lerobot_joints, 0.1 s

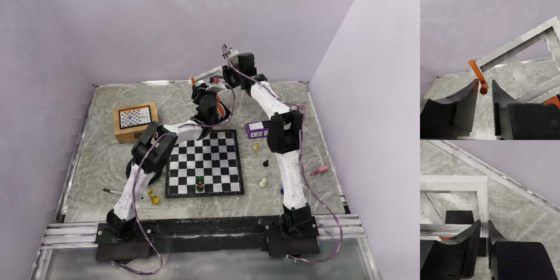R joints 15 141 129 -20 -16 -7, 628 -92 153, 72 48 -50, 54 -84 -3, 11. L joints -40 136 94 47 -51 31, 556 33 189, 98 20 7, 21 -88 -43, 21. Camera -173 22 953, 52 -4 -86, -4 -100 2
{"right_j1.pos": 15.1, "right_j2.pos": 141.1, "right_j3.pos": 128.9, "right_j4.pos": -19.8, "right_j5.pos": -15.8, "right_j6.pos": -7.2, "right_grip.pos": 13, "left_j1.pos": -39.8, "left_j2.pos": 135.7, "left_j3.pos": 94.4, "left_j4.pos": 47.4, "left_j5.pos": -50.9, "left_j6.pos": 30.6, "left_grip.pos": 24}

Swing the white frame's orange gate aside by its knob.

{"right_j1.pos": 15.1, "right_j2.pos": 141.0, "right_j3.pos": 128.7, "right_j4.pos": -19.6, "right_j5.pos": -15.9, "right_j6.pos": -7.1, "right_grip.pos": 0, "left_j1.pos": -38.4, "left_j2.pos": 132.6, "left_j3.pos": 90.2, "left_j4.pos": 47.5, "left_j5.pos": -48.8, "left_j6.pos": 31.1, "left_grip.pos": 24}
